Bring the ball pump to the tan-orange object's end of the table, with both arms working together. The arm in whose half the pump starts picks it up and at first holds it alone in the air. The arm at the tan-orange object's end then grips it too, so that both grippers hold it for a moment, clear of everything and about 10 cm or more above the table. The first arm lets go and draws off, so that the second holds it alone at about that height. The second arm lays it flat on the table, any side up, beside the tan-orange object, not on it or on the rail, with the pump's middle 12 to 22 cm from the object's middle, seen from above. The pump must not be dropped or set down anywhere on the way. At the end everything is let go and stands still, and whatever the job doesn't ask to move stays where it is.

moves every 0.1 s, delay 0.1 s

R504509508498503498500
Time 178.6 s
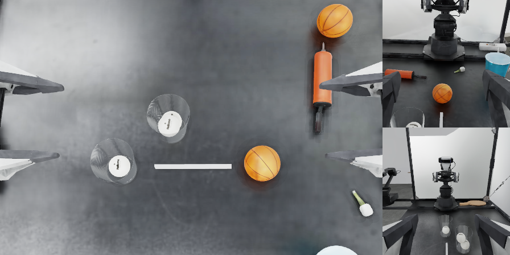C574 R538623285400495501499500400081 L458625285600496497497499400080

R509518515496506495500
R512524523490510487500
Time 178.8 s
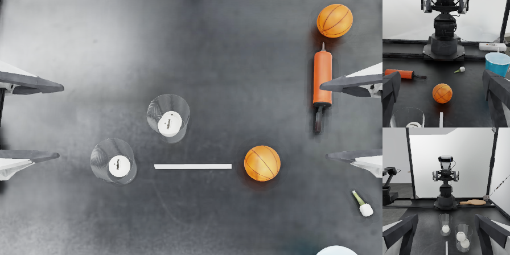C574 R539625285400496501499500400081 L458625285600496497497499400080

R513528527484512481500
R514530528479515476500
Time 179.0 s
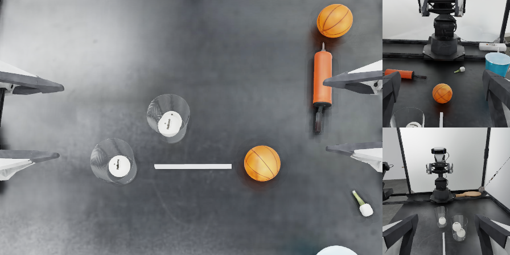C574 R541630289400506507493494400081 L458625285600496497497499400080

R514525527477517475500
R514522527477519476500
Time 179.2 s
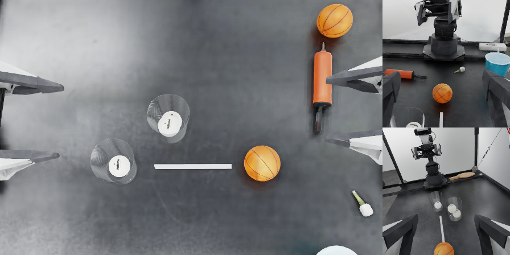C574 R543637294404523513482482403081 L458625285600496497497499400080

R514521527480519476500
R513521527480520477500
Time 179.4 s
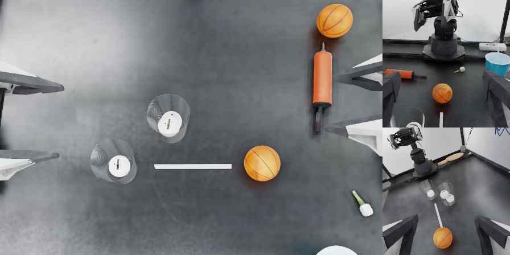C574 R545642299410540519469473409081 L458625285600496497497499400080

R513522527478522478500
R512523525478524478500
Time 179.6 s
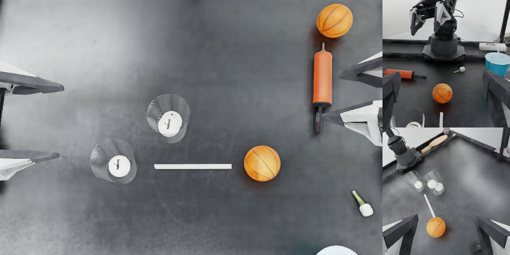C574 R547647304420556524453468418081 L458625285600496497497499400080

R512522524479524479500
R511521523480525479500
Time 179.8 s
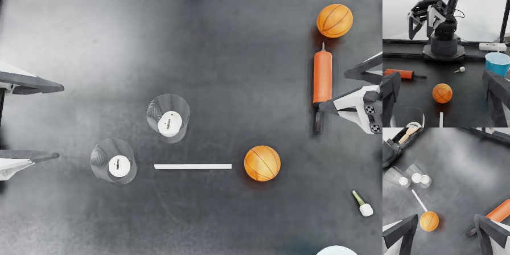C574 R549653309433570525437465430081 L458625285600496497497499400080

R512521524480526480500
R511523523481526480500
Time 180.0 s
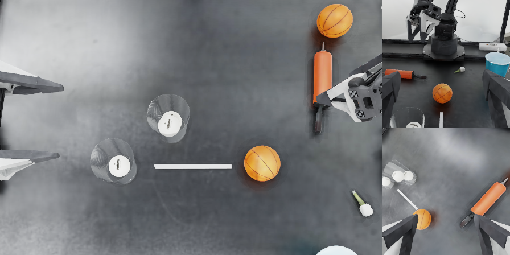C574 R552658313447581525423467445081 L458625285600496497497499400080

R511523522481526481500
R510524521482527480500
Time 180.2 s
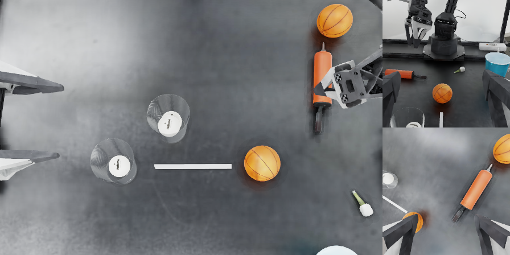C574 R554664317463590522412473462081 L458625285600496497497499400080

R510525520482527480500
R508526518485525481500
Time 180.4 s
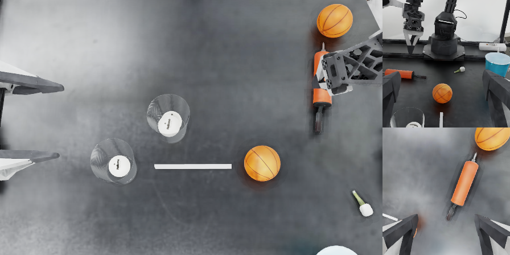C574 R556670321478596516404482480081 L458625285600496497497498400080

R507527517487523483500
R504525513492515489500
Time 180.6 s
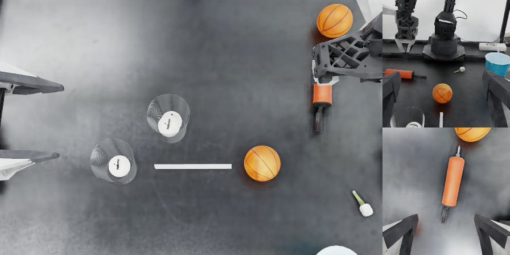C574 R559676324492599508400493496081 L458625285600496497497498400080

R502522510495510494500
R499512507498505498500
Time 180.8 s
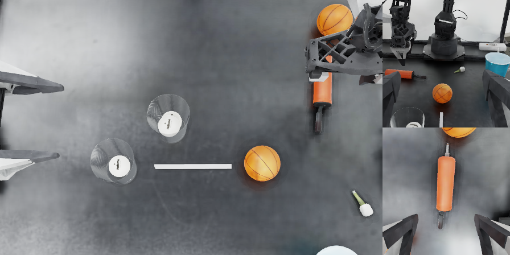C574 R560682325500600504400500504081 L458625285600496497497498400080

R499503505500503500500
R499498504
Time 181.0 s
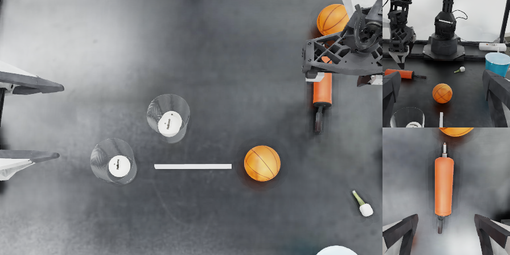C574 R560684326502600502400502506081 L458625285600496497497498400080

R498496504
R499497503
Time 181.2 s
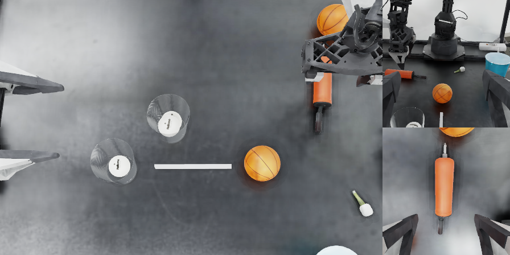C574 R560684326502600502400502506081 L458625285600496497497498400080

R499497503
R499497503
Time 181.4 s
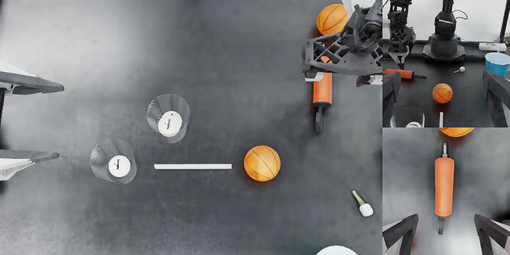C574 R560684326502600502400502506081 L458625285600496497497498400080

R499497503
R498497502
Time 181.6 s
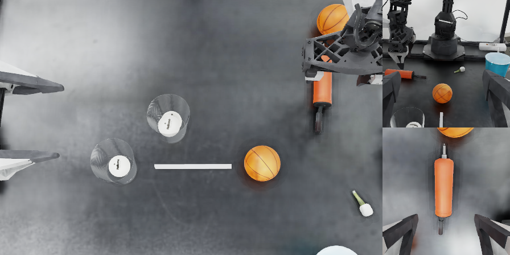C574 R560684326502600502400502507081 L458625285600496497497498400080

R499497501
hold
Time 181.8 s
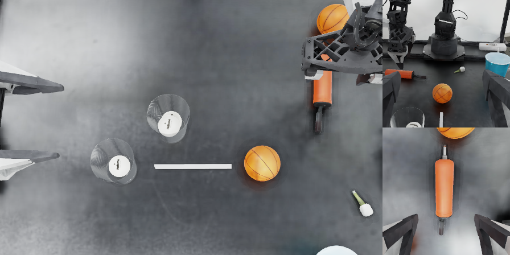C574 R560684327502600502400501507081 L458625285600496497497498400080

hold
hold
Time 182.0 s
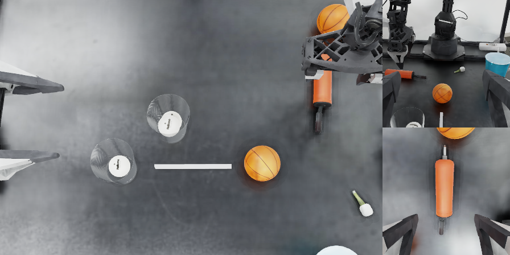C574 R560684327501600503400501508081 L458625285600496497497498400080

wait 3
R500512500
R500522500
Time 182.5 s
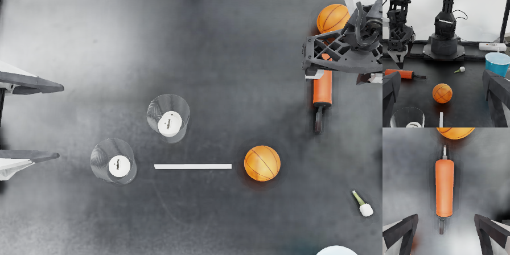C574 R559683327501600503400500508081 L458625285600496497497498400080

R502529499
R505524496
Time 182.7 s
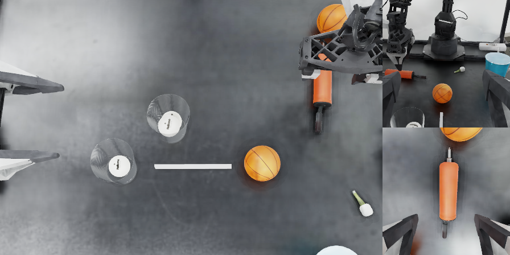C574 R558686328499600504400499507081 L458625285600496497497498400080

R506521496
R506520496498500497500
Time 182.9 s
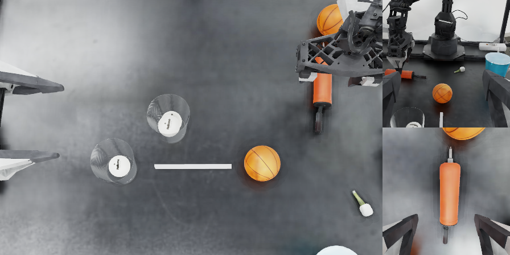C574 R558689328499600504400498508081 L458625285600496497497498400080

R507521495498500497500
R507519495498500497500
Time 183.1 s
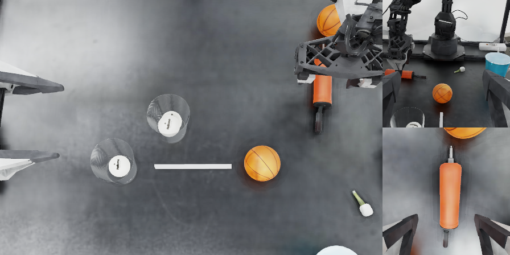C574 R558691328499600504400499508081 L458625285600496497497498400080

R507517495
R507516495
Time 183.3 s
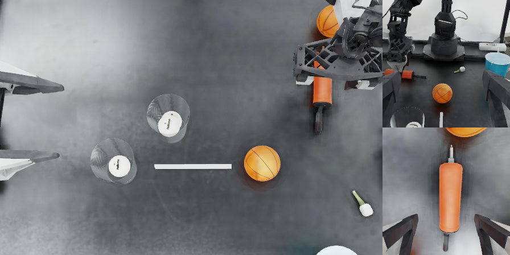C574 R558693328499600504400499508081 L458625285600496497497498400080

R507516495
R508516495
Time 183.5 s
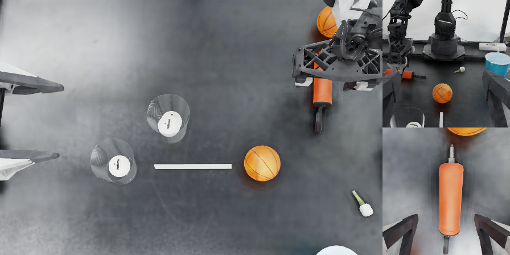C574 R558694328499600504400499508081 L458625285600496497497498400080

R508513495
R508510495
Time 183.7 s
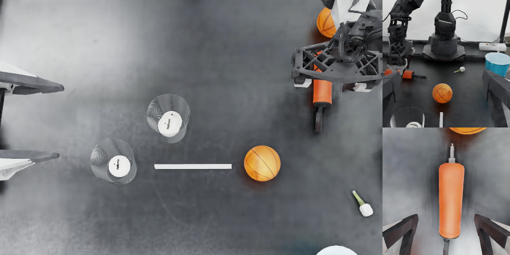C574 R558696328499600504400499508081 L458625285600496497497498400080

R508508495
R508508495
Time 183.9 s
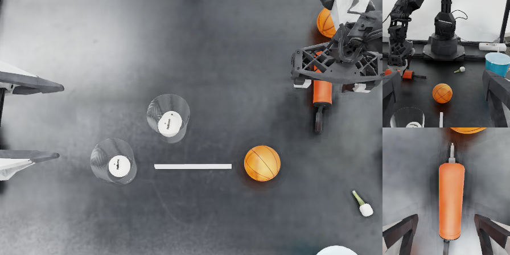C574 R558697328499600504400499508081 L458625285600496497497498400080

R505505497
R503503498
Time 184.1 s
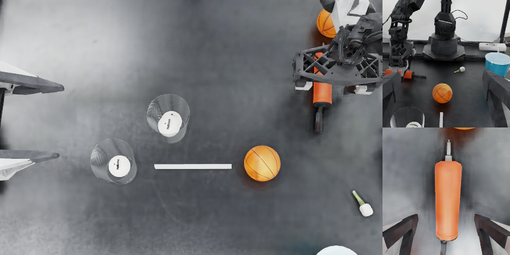C574 R559698327500600503400500508081 L458625285600496497497498400080

R502502498
hold
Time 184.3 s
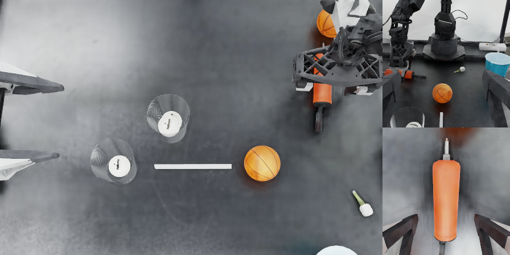C574 R559698327501600503400501508081 L458625285600496497497498400080

hold
hold
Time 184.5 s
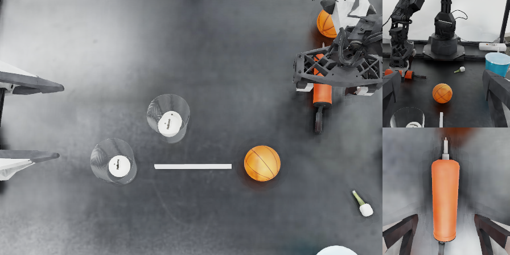C574 R559698327501600503400501508081 L458625285600496497497498400080

R500500500500500500460
R500500500500500501460
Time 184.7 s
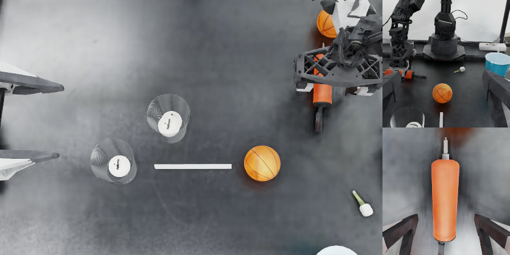C574 R559698327501600503400501508075 L458625285600496497497498400080

R500500500500500501460
R500499500500500500460
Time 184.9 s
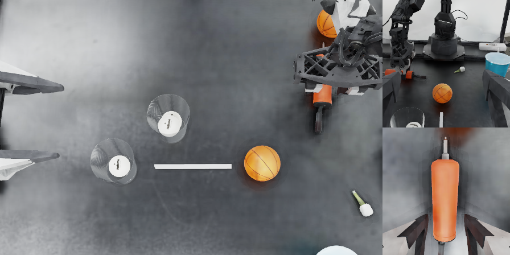C574 R560698327501600503400501508044 L458625285600496497497498400080

R500499501500500500462
R500499500500500500468
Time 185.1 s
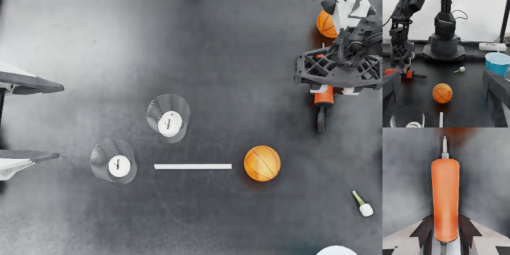C574 R560699327501600503400501508033 L458625285600496497497498400080

R499499500500500500468
R500499501500500500468
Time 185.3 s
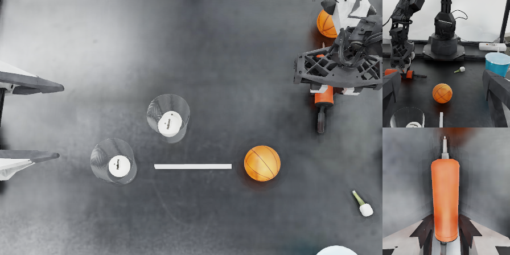C574 R560699327501600503400501508033 L458625285600496497497498400080

R499487500
R498475500
R493455499502496503490
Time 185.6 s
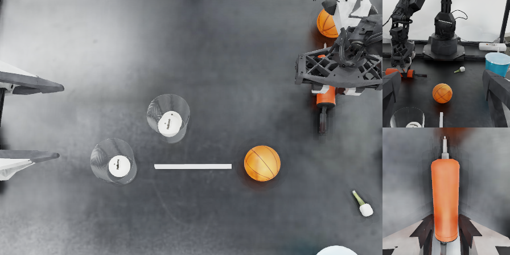C574 R561697326503600502400503508033 L458625285600496497497498400080

R487440499504493506490
R480436494510484513490
